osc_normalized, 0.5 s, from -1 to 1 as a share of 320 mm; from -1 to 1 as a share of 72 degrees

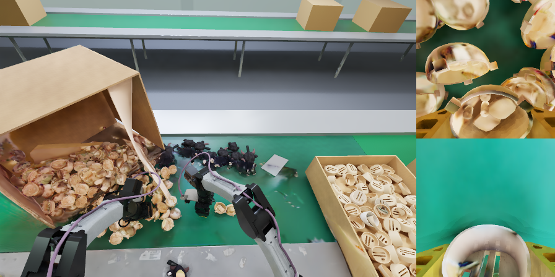R 348 -27 24, -2 -6 -100, 97 -25 -1, 56. L 307 248 63, 29 -5 -95, 16 -98 10, 51. Camera -66 2 907, 69 -5 -72, -4 -100 3

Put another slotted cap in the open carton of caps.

[0.000, 0.001, 0.009, 0.000, 0.000, 0.000, 0.53, -0.002, 0.001, 0.007, 0.000, -0.004, 0.000, -0.40]
